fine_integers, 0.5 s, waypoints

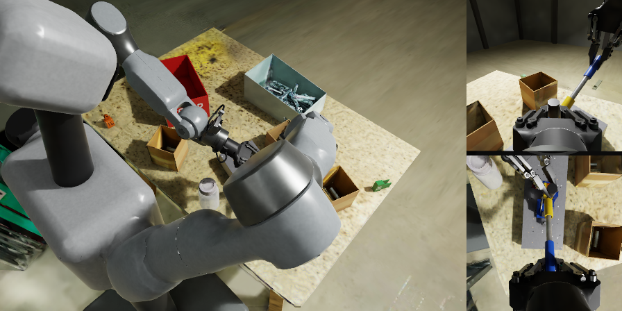R 428 -261 220, 13 1 -99, 97 -19 13, 19. L 469 -121 174, 44 -78 -44, -87 -49 0, 22. Camera -48 -480 1045, 43 44 -79, 71 -70 0
42754,-26078,21991,23591,19467,1661,1933,46947,-12056,17439,19816,-11580,12279,2200

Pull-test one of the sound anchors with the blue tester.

44646,-26367,23277,23443,19437,1383,3212,48733,-12432,17878,19804,-11602,12254,0
